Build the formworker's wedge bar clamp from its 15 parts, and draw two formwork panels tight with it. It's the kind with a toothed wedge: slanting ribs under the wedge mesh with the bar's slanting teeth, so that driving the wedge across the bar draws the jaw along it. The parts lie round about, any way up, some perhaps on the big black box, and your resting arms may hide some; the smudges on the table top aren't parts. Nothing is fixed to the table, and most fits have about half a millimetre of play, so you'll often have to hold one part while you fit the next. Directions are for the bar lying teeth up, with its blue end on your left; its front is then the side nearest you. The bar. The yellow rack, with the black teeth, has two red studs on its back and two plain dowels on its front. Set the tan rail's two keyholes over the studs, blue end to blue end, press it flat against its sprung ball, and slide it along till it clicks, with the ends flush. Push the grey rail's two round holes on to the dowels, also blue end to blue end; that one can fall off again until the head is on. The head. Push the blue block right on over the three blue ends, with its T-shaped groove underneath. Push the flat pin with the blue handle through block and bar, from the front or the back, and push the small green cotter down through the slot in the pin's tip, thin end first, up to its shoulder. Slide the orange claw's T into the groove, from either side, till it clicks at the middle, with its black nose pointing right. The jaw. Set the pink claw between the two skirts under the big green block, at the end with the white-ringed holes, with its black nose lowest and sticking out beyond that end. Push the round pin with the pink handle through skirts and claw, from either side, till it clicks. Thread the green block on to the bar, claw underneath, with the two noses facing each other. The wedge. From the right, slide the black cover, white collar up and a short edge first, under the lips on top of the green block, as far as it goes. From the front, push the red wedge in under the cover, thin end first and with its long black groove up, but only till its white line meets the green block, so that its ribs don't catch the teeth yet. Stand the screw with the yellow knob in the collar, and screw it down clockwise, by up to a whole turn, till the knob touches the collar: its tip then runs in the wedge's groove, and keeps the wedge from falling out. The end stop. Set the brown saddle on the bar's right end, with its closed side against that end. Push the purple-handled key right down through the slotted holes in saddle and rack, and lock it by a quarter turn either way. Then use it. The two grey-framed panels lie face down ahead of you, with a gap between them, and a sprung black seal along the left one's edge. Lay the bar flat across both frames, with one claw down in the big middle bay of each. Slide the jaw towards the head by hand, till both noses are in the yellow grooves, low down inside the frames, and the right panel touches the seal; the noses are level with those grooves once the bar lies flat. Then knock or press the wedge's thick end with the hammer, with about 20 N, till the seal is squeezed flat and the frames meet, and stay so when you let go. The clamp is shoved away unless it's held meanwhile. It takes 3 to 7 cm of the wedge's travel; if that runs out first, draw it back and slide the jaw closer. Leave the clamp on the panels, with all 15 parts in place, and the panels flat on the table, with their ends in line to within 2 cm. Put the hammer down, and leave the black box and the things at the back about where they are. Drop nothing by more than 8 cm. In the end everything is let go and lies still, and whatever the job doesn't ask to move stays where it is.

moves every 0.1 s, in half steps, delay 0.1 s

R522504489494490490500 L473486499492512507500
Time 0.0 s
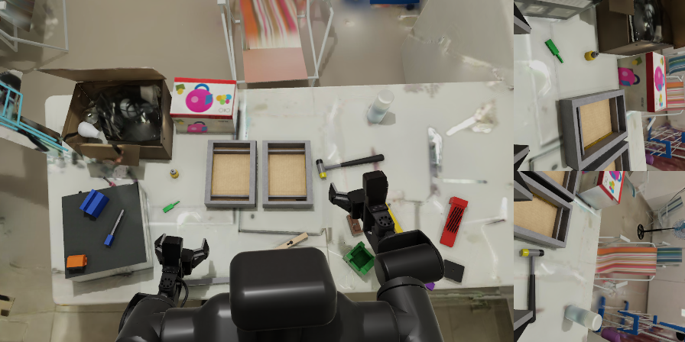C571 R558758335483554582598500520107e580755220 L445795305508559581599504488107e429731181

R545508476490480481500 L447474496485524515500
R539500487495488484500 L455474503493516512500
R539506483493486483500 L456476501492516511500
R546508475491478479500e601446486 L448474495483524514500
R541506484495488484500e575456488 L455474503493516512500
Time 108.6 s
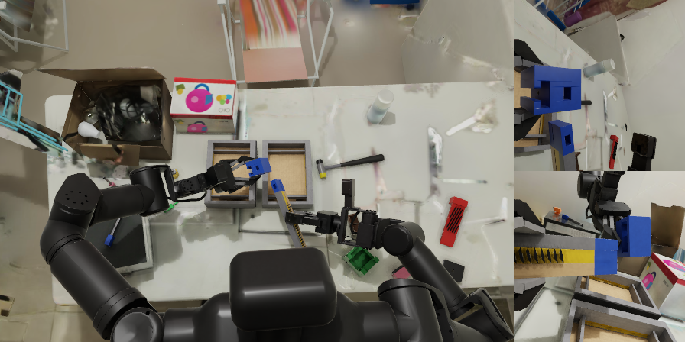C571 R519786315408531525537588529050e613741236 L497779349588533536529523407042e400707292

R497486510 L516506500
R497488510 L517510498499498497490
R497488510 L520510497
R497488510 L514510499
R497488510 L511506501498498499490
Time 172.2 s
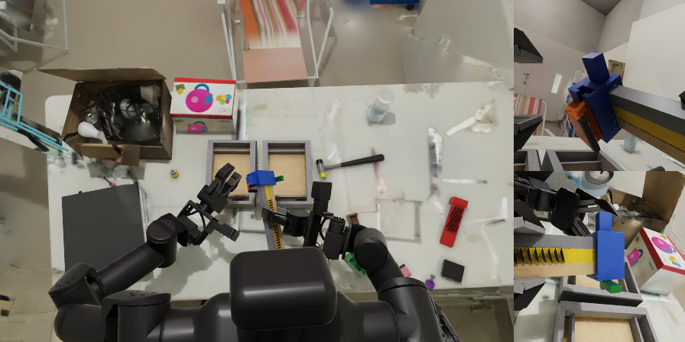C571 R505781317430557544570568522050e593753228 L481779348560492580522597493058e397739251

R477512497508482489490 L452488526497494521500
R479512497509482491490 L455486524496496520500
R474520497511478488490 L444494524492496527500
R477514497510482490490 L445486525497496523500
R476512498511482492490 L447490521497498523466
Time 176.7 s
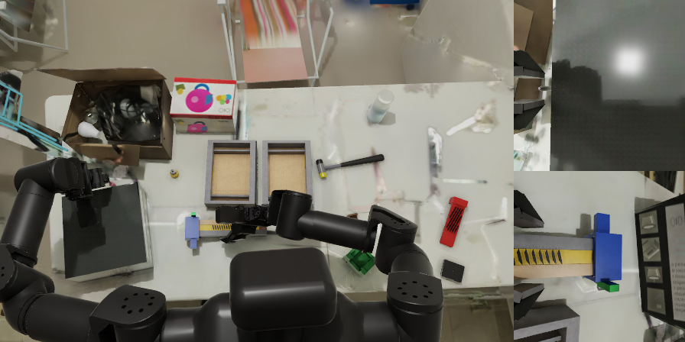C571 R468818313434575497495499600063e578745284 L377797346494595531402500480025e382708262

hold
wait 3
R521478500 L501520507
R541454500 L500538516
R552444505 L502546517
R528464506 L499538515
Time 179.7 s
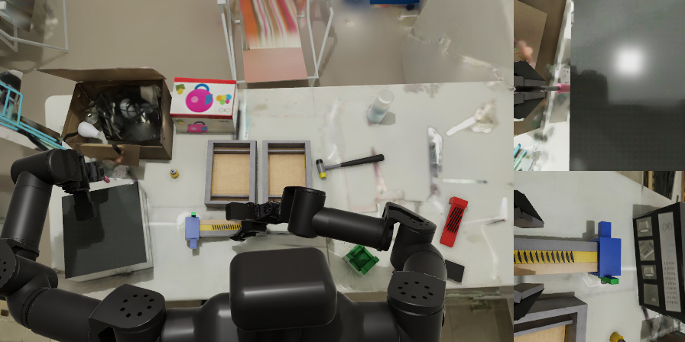C571 R475809313434575497495499600063e587742284 L376793349494595530402500480007e382708265

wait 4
R523490495495508502500 L504468500
R548482492491516504500 L509438496
R561482492491520504500 L505424498
R541488492495514502500 L503448499
R543488492492516502500 L512450500
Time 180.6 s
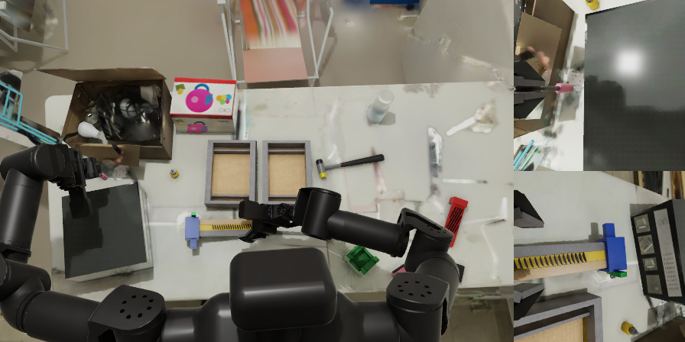C571 R483806312432573500504504600063e594742280 L378783348494595530402500480007e381704263

R557482488489522503500 L522440494500500496494
R569486490490524501500 L523434496501500494494
R566488488490522501500 L538452493500502487494
R570494488491522500500 L559470491500504479494
R573496487491522500500 L563478489498504478494
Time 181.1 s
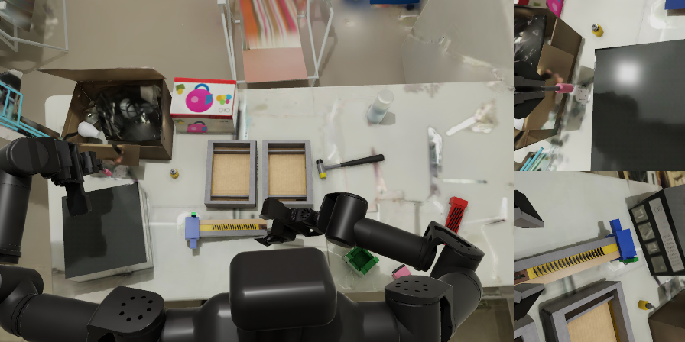C571 R499802309431572507523513596063e608738269 L386769347502595530402508481007e379700261

R572498485491520500500e548478444 L564480487497502476494
R574502486492520498500e546476445 L564482487497502476494
R573502483493522496500 L563484489497502476494
R548502487495514497500 L540490494499502486494
R546502486495512497500 L539492491499502486494
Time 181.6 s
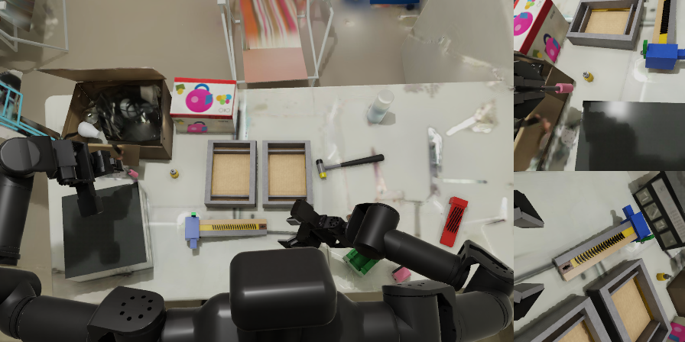C571 R516802306434574514540519590063e620731257 L403764344523593528406529483007e379700260

R560502485496516495500 L556486489498502478494
R576504482495516493500 L564484487496504477494
R547504485496510495500 L541492491499502486494
R548504487496510495500 L541494492499500486494
R560500482494514494500 L554490488497502480494
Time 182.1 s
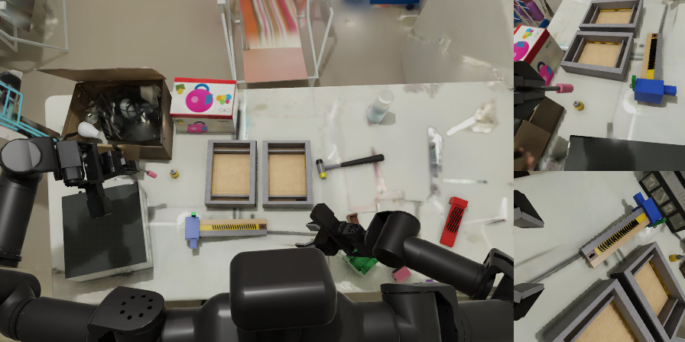C571 R530802302438576518551521584063e628721252 L416760342539588526411544485007e379700259

R575504479494516490500 L562488486497502476494
R547504485497510494500 L539494491497502485494
R548504483497508494500 L535496490497500485494
R559500480495512493500 L551490489498500478494
R574504477494514490500 L558490486496502477494
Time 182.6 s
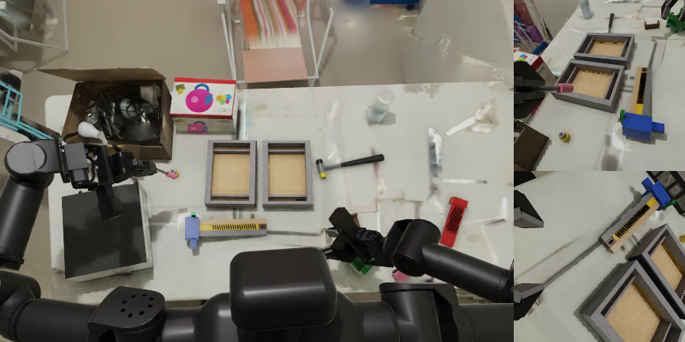C571 R544802298444580522561521576063e633709249 L429756340555580524421559485007e379701258

R547504485497508494500 L536494492497500485494
R547504480496508491500 L536498492497500485494
R560502478496512491500 L547494489496500477494
R573504471495510488500 L553494486497500476494
R548506478496506491500 L534498491497498485494
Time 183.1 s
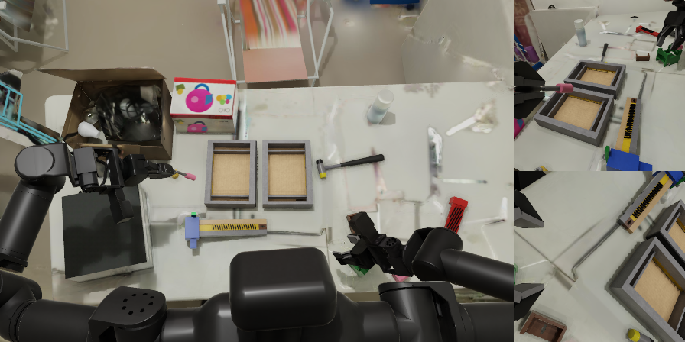C571 R559801294453585525570519569064e637694249 L441753337569569522433572484007e379702257

R546508477496506491500 L533498490497498485494
R559508475496510491500 L540496490497498480494
R573510471493510487500 L547496485495498477494
R548508478496506491500 L530500491497498485494
R545512481498506492500 L528502490497498485494
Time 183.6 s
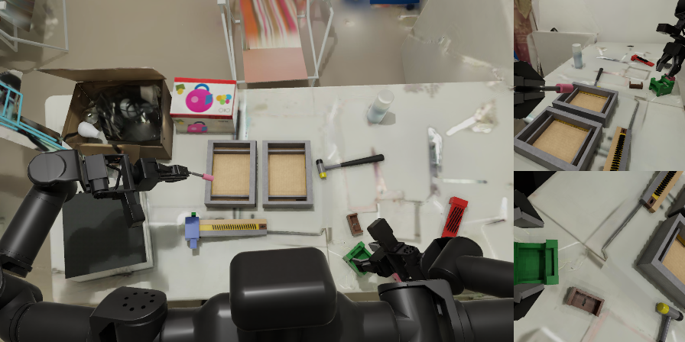C571 R573803289462589525576515563064e637683250 L451751335579557522447582481007e379704256

R559518475495508488500 L537498491495498479494
R573522471494508485500e497474514 L545500488495498477494e506526494
R545514481498504492500e498484512 L530502491497498485494
R544520478496504491500 L525502491497496485494
R555526478498506487500 L532498492495494479494
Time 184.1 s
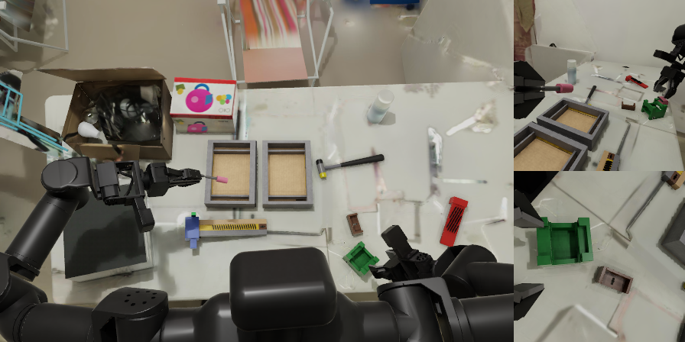C571 R586806284470592524580510559064e637678252 L460751333587543523461589478007e379708255

R569530474497506485500 L536502488495496477494
R543520480496504491500 L525504491497498485494
R545520481496504491500 L523506492497496485494
R555526478497506489500 L527500492495494479494
R559528475498506487500 L529504488494496481494
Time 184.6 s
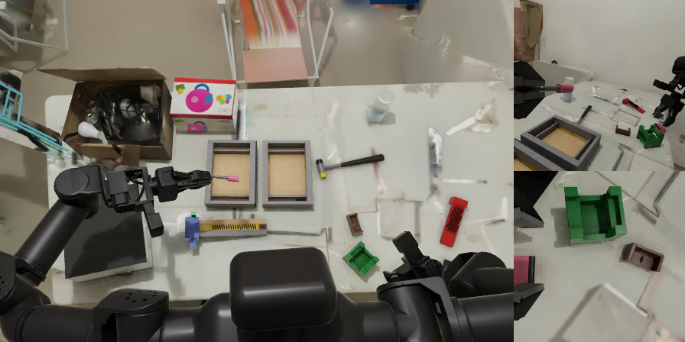C571 R599812280480595524584504555064e637679252 L467750331593528525479594474007e380711254

R541522479498504492500 L523504492495498484494
R519512490 L525504491494494478494
R505504496 L530502491492490473494
L524506490494494478494
L521504491495494479494
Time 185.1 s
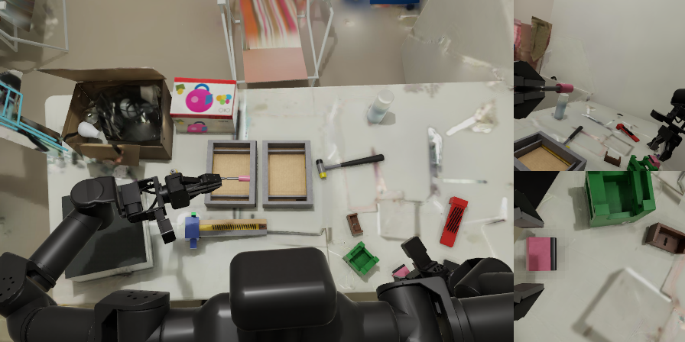C571 R606815277486596523585500553064e637680251 L473749330595512529497595469007e382715253

L517504493494492478494
L517506493493492480494
L511504497495494488494
L509502496496494486494
L511500497495490479494
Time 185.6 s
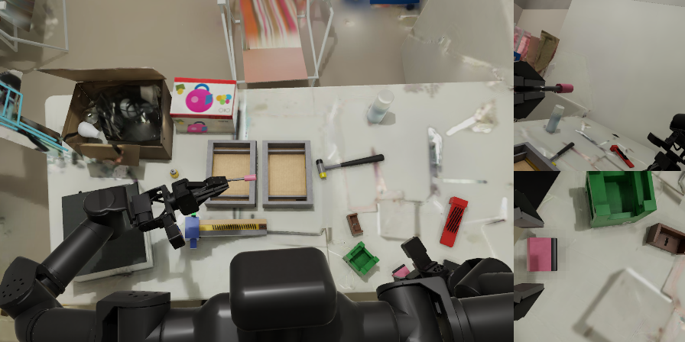C571 R606815277486596523585500553064e637680251 L477749329593496535517593466007e384721251

L514504496492490477494
L512504495489488474494
L508502498489484469494
L505508496493490480494e516530484
L502508496496498495494e508516489
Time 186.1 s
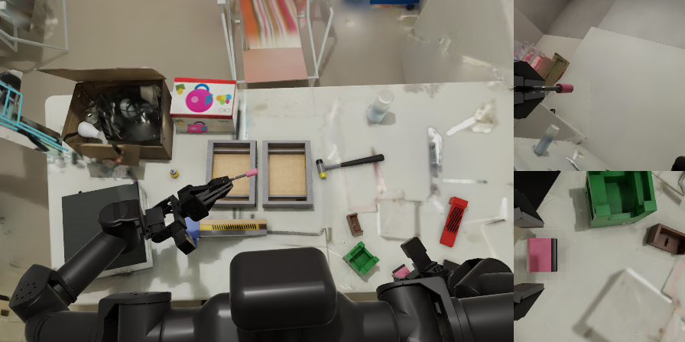C571 R606815277485596523585500553064e637680251 L480748328586478546541584463007e387726248

hold
hold
hold
hold
L500500500496492486494
L499500502492484473494
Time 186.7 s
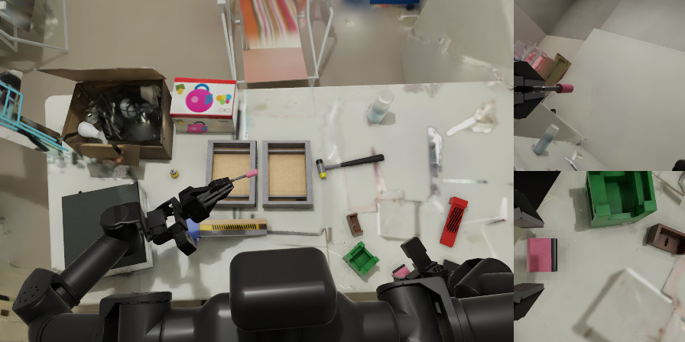C571 R606815277486596523585500553064e637680251 L480749328586478547541583463007e388728247

L496506500488480468494
L491506500487478470494
L490506497486478472494
L489502494487480470494
L486502492487478470494
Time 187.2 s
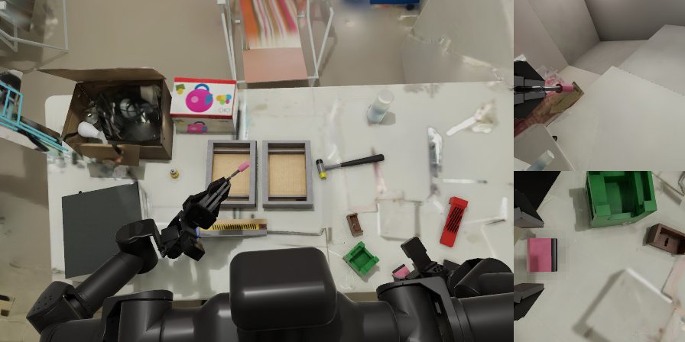C571 R606815277486596523585500553064e637680251 L477748329568462563568565466007e392735241

L483502493486476472494
L482502490485478474494
L479502489485478474494
L474502488484476475494
L473502487484474475494
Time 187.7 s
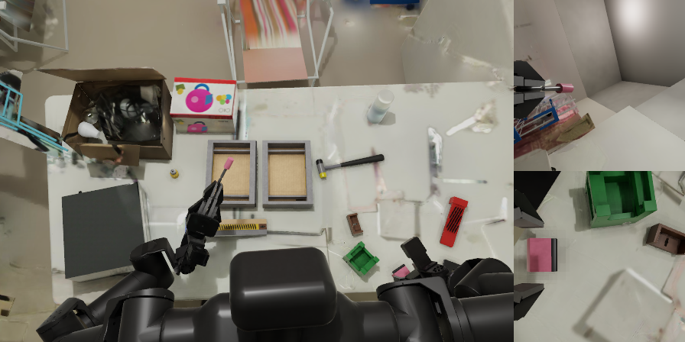C571 R606815277486596523585500553064e637680251 L472748327542457580588540476007e396739234

L472502485483474477494e516508454
L471504482483474477494
L468508480483472477494
L469514478482474479494
L471522473481474481494
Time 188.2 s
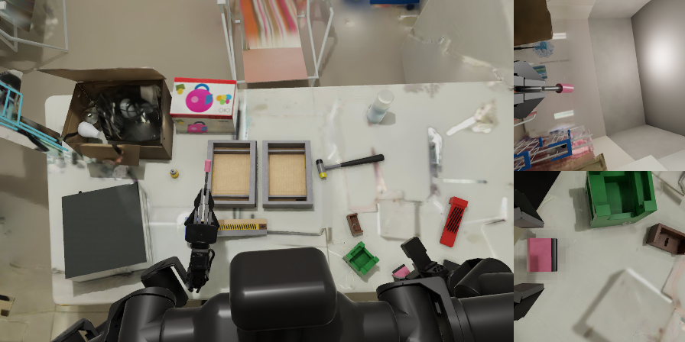C571 R606815277486596523585500553064e637680251 L464749324511464593598518495007e400741223

L472528469481474481494
L474538463481474481494
L474546461480472482494
L477554458479474484494
L483558456481476485494
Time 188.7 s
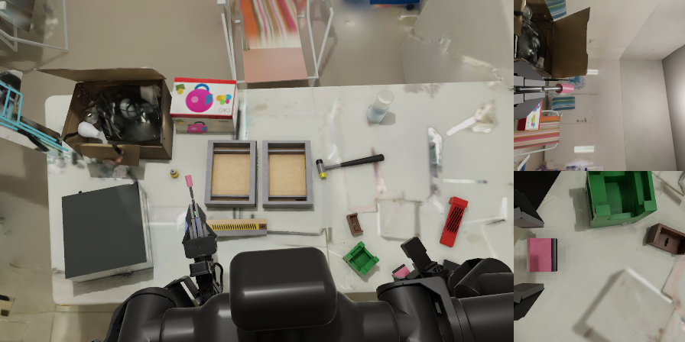C571 R606815277486596523585500553064e637680251 L455759315480483596598500521007e406742212

L489542469487484491494e533506464
L491544470488486493494e536504463
L484554462484480491494
L487554461484482491494
L489554462486484492494
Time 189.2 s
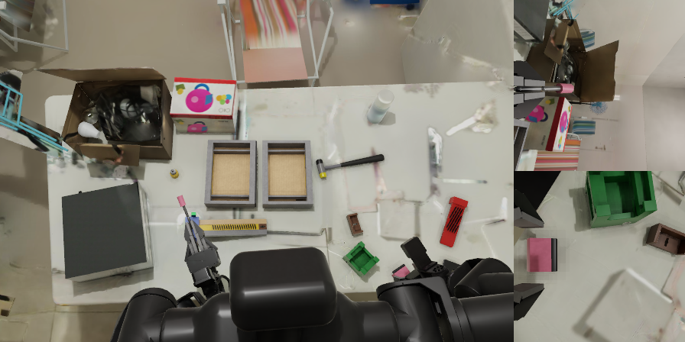C571 R606815277486596523585500553064e637680251 L451772306462498593593495537007e415743203

L488560459486482492494e550502463
L492564457484482491494e557502458
L491542470489488496494
L492540473490490497494
L489552466489484494494
